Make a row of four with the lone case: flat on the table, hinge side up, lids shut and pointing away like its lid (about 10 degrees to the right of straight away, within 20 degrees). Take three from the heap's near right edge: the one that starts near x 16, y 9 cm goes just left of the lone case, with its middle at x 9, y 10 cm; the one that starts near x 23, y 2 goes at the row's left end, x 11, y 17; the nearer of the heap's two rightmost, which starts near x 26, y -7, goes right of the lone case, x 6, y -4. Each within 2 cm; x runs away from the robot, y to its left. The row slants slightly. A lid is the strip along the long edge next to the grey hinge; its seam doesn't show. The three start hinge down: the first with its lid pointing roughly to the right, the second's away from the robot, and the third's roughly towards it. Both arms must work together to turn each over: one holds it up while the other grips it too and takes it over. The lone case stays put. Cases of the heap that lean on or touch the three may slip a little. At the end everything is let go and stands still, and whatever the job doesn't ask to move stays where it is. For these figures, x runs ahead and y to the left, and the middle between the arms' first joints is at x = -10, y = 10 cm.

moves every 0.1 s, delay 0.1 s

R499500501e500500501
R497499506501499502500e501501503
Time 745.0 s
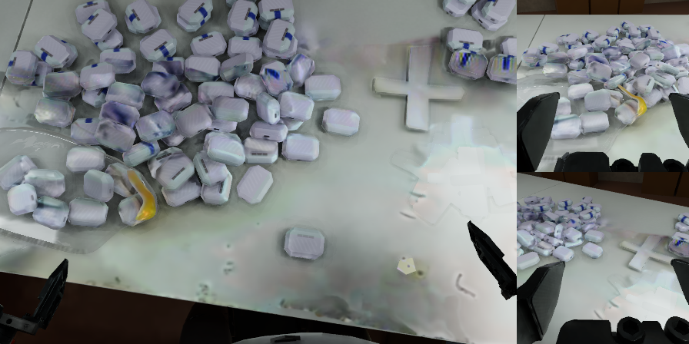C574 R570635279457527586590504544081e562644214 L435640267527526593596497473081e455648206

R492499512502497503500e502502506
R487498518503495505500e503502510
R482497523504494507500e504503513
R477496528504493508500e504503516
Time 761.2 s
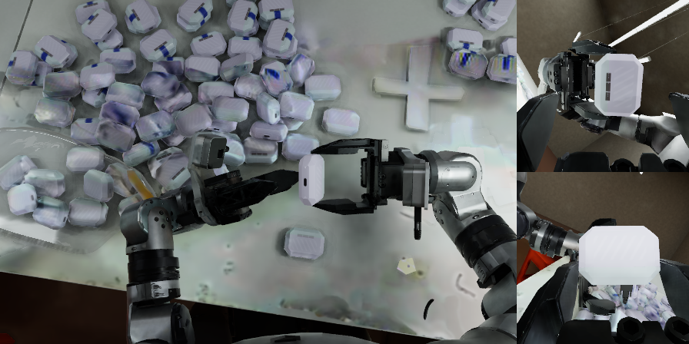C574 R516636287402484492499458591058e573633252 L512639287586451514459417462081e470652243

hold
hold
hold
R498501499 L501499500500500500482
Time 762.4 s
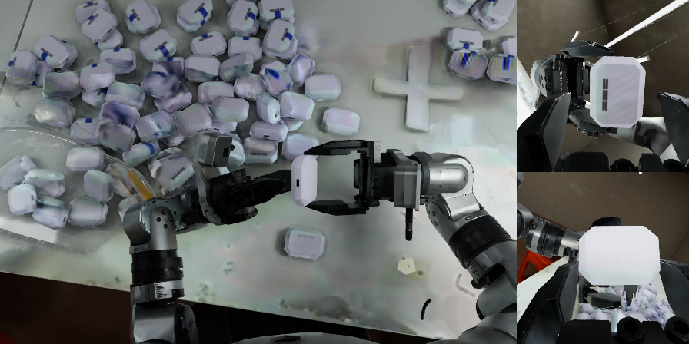C574 R514637287402484492500458591058e572634252 L513637287586450513458418461064e471652243

R495505498 L503498500
R494505498 L503498500
R495504498 L502499499
R497503498
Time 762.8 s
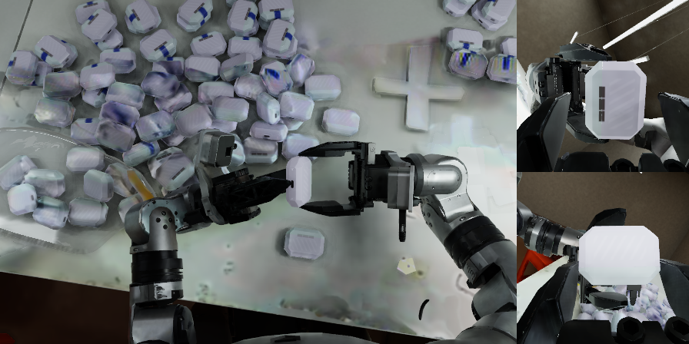C574 R513638287402484493500458591058e571635253 L515636287585450513458418461064e470652243

R499502498
R499502498
R499502498
R499501498
R499501498
hold
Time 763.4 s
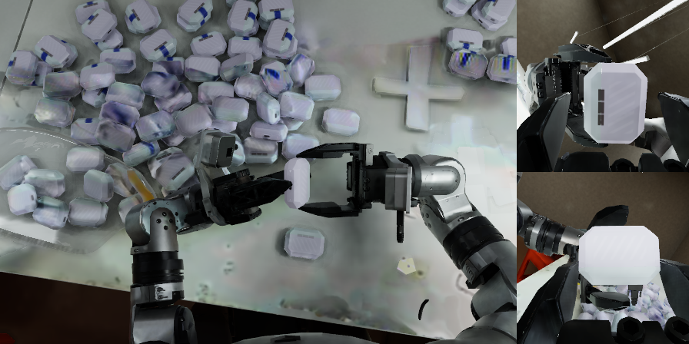C574 R512638286402484492500458591058e571635253 L515636287585450513458418461064e470652243

hold
hold
hold
hold
L500500501500499500460
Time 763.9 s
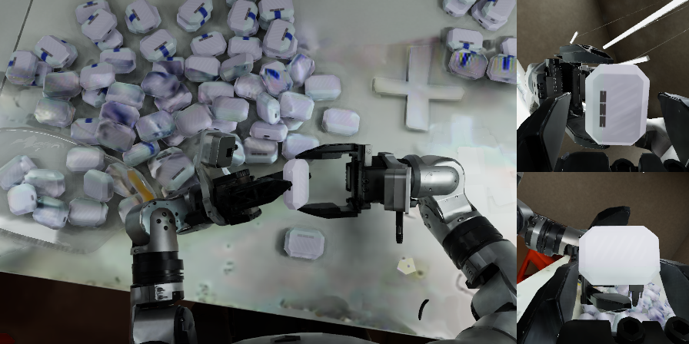C574 R512638286402484492499458591058e571635253 L515636287585450513458418461064e470652243

L500499501500499500460
L500499500500500500460
L500501500500500501460
L500501500500500501460
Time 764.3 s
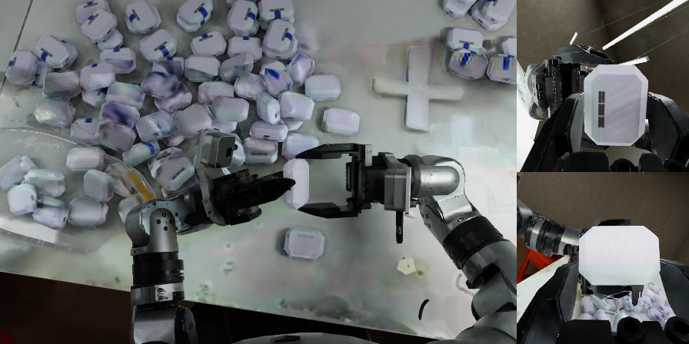C574 R512638286402484492499458591058e571635253 L515636287585449513458418461042e471652243

L500501500500500501460
hold
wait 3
R500501500500500499506
hold
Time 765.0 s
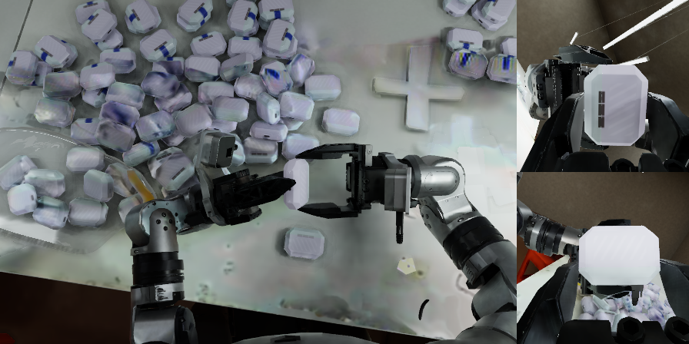C574 R512638286402484492499458591058e571635252 L515636287585450513458418461042e471652243

hold
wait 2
R505501500 L496501501
R511501501 L493502502
R517502502 L490506502505498505490
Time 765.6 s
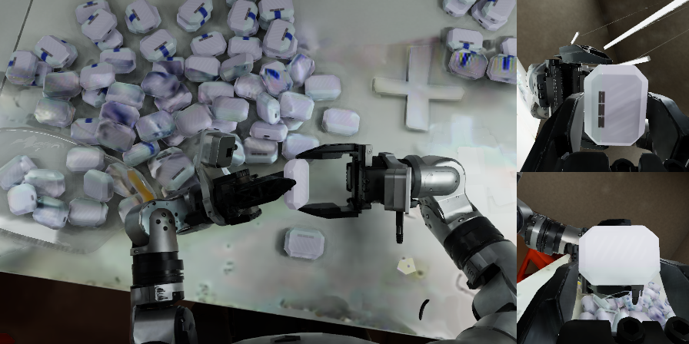C574 R512638286401485492499458591058e571635252 L515636287586450513458418461042e470652243

R521501504 L486509502510496510490
R519499505501503500500 L484508504511494510490
R500500500500500500500 L500500500500500500490
R500500500500500500500 L500500500500500500490
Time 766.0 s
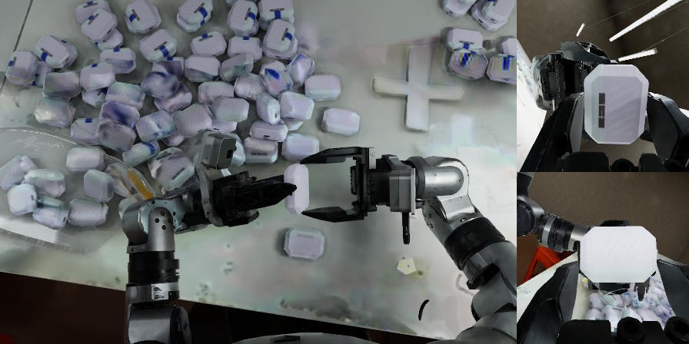C574 R515640285402486490496459591056e571635252 L514638286589456511464417459043e469652243

R494501497 L506498497496503497490
R497502498499498499514 L500502498
hold
R499499501500500500494
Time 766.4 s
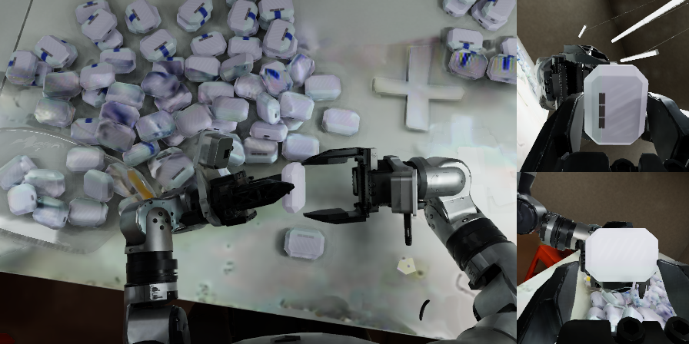C574 R514640285402487489495460591063e571635252 L514638286589455511463416461042e468652243

R499499501500500501487
R499499501500500501492
hold
hold
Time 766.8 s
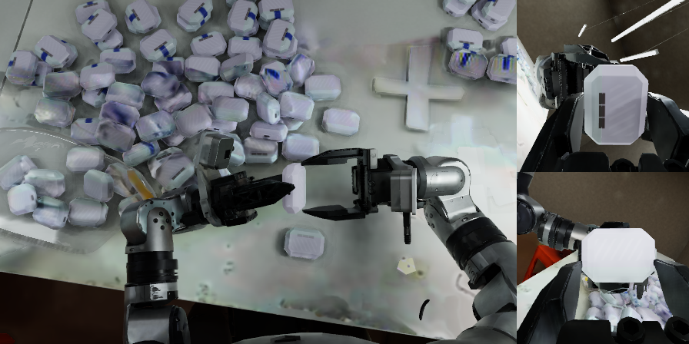C574 R514640285402486489496460591054e571635252 L514639286589455511462416461042e468652243

hold
R505501500500500500507 L496501500503499503490
R511501501500500500507 L493503501506498506490
R514503504498503496505 L491508500510497511490
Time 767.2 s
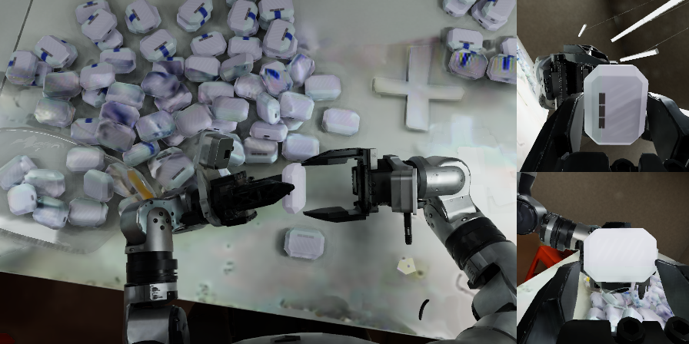C574 R515640284402487488494460591058e571634252 L514639286589456511464416459042e468652243

R515505507496507492500 L492513499513497516490
R511509509494508489500 L494516496514497519490
R506511509494507488500 L496518495514497519490
R503513510494507487500 L497518494513498520490
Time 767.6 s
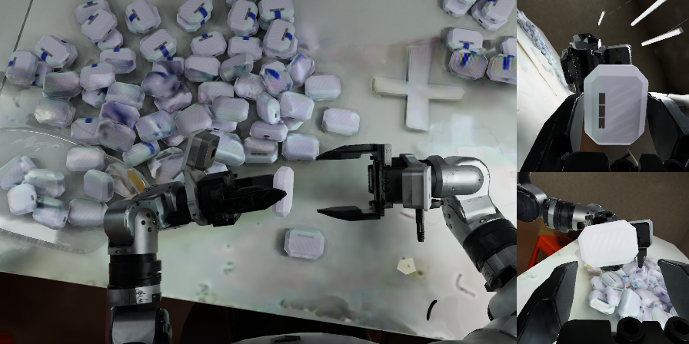C574 R519642287400495494496464593061e574631251 L511643285595471508480418447042e463651242

R502513511494507486500 L497519495513499521490
R500513511494506486500 L497518495513500521490
R499513511494506486500 L497519495512501521490
R499513511494506486500 L497519495512502521490
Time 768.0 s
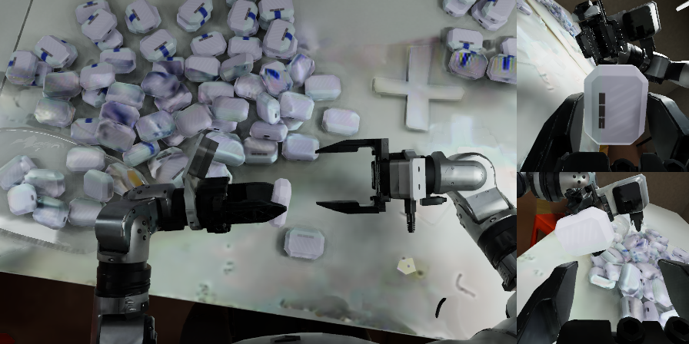C574 R519646291401511501498471596061e577628252 L510648283600493505498424435042e459651241

R500514512493506486500 L496519496511502522490
R500514512493506486500 L496518497512503522490
R500514512494506485500 L495517497512504521490
R500514512494505485500 L495517498512505521490
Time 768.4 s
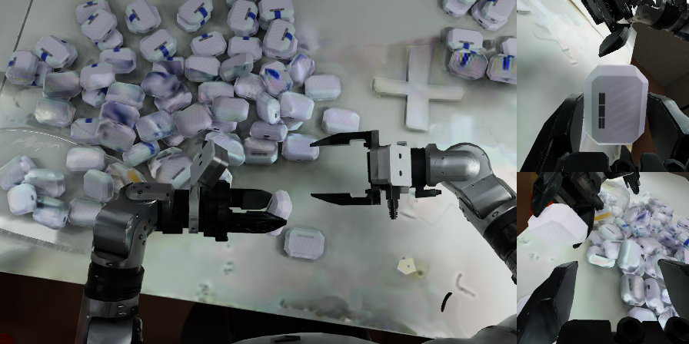C574 R518651294404528506500478598061e578624253 L509654281598518501512434426042e455649242

R501514512494505485500 L494517498511505521490
R502514512494505485500 L494516499511506521490
R502514511494505485500 L493516499511506521490
R503514512494505485500 L492516500512507520490
